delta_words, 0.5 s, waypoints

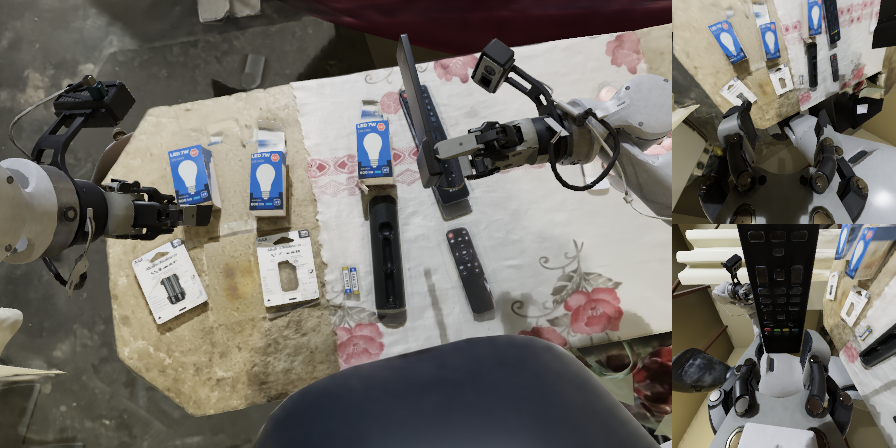R 124 652 238, -98 2 -19, 3 100 0, 53. L -177 583 153, 39 89 23, 92 -37 -13, 79. Camera 898, 0 97 23, 100 0 0

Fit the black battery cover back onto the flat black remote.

R right 42 down 22 away 24 tipaway 4 ccw 1 tipright 17 close 41 L left 6 down 3 near 2 tipaway 1 tipleft 1
